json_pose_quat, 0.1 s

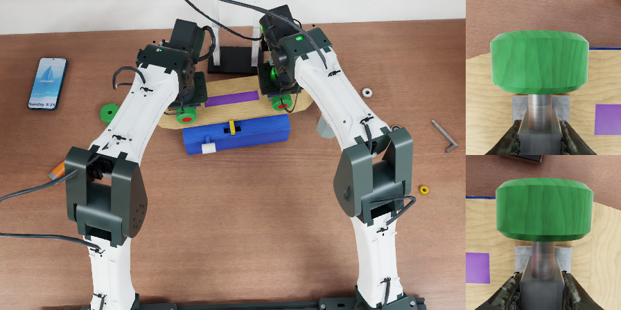R 495 -89 115, 30 4 -95, 12 -99 0, 22. L 472 125 115, 29 4 -95, 12 -99 0, 22. Camera 23 20 891, 37 0 -93, -3 -100 -1
{"right": {"position": [0.495, -0.089, 0.115], "rotation": [0.010, -0.986, -0.060, -0.153], "gripper": 0.022}, "left": {"position": [0.472, 0.125, 0.115], "rotation": [0.010, -0.987, -0.058, -0.150], "gripper": 0.022}}

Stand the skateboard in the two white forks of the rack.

{"right": {"position": [0.505, -0.089, 0.160], "rotation": [0.012, -0.979, -0.056, -0.198], "gripper": 0.000}, "left": {"position": [0.485, 0.122, 0.159], "rotation": [0.000, -0.979, -0.051, -0.196], "gripper": 0.000}}
